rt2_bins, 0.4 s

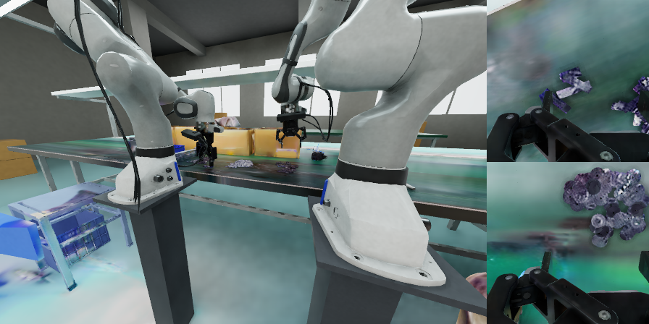R 435 -134 87, 0 -12 -99, 0 99 -12, 88. L 250 277 9, 4 10 -99, 39 91 11, 86. Camera -377 -154 225, 91 32 -27, 34 -94 0

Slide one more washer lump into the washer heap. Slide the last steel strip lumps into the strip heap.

0 128 128 128 128 128 128 0 119 117 131 130 128 139 2
